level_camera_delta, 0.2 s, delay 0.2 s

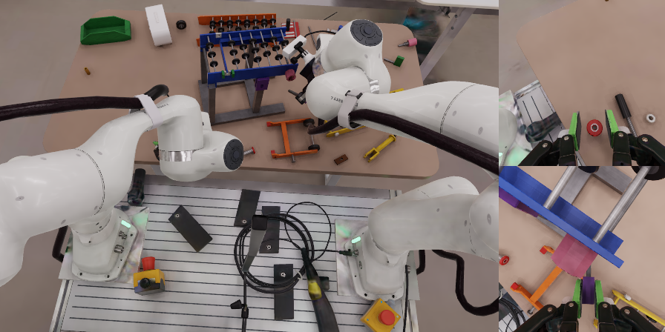R 167 886 604, -21 96 20, 69 0 72, 14. L -241 938 490, -63 64 44, 56 0 83, 32. Camera 1010, 1 92 40, 100 -1 0

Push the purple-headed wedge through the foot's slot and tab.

R448479454517543511486 L500500500500500500499
